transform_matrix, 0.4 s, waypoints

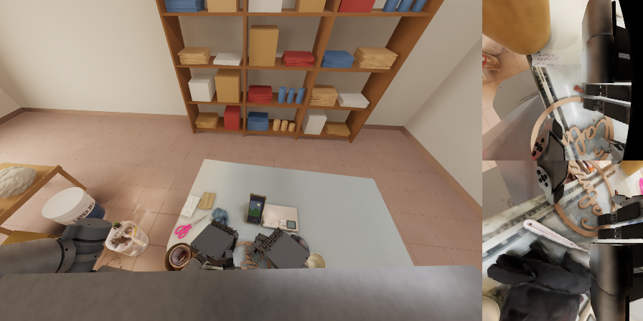R 180 -107 21, -9 16 -98, -99 3 10, 91, tips -104 -29 156, -156 -123 150, -136 -146 145, -51 -80 42, -34 -101 42. L 201 67 39, -36 0 -93, 91 22 -35, 67, tips -108 46 148, -133 116 146, -113 137 142, -47 84 41, -28 104 40. Base. Camera 35 -1 840, 68 0 -74, -2 -100 -1
right matrix: -0.043 -0.995 -0.093 0.180 -0.986 0.027 0.164 -0.107 -0.160 0.099 -0.982 0.021; gripper: 0.091; thumb: -0.104 -0.029 0.156; index: -0.156 -0.123 0.150; middle: -0.136 -0.146 0.145; ring: -0.051 -0.080 0.042; little: -0.034 -0.101 0.042
left matrix: -0.202 0.909 -0.364 0.201 0.976 0.219 0.004 0.067 0.083 -0.355 -0.931 0.039; gripper: 0.067; thumb: -0.108 0.046 0.148; index: -0.133 0.116 0.146; middle: -0.113 0.137 0.142; ring: -0.047 0.084 0.041; little: -0.028 0.104 0.040
base: 0.000 0.000 0.000

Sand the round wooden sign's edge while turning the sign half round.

right matrix: -0.045 -0.995 -0.093 0.181 -0.986 0.030 0.163 -0.107 -0.159 0.100 -0.982 0.021; gripper: 0.089; thumb: -0.105 -0.029 0.156; index: -0.156 -0.123 0.151; little: -0.035 -0.101 0.042
left matrix: -0.201 0.909 -0.365 0.198 0.976 0.218 0.005 0.069 0.084 -0.356 -0.931 0.039; gripper: 0.065; thumb: -0.107 0.046 0.148; middle: -0.112 0.137 0.143; ring: -0.047 0.084 0.040; little: -0.029 0.104 0.040
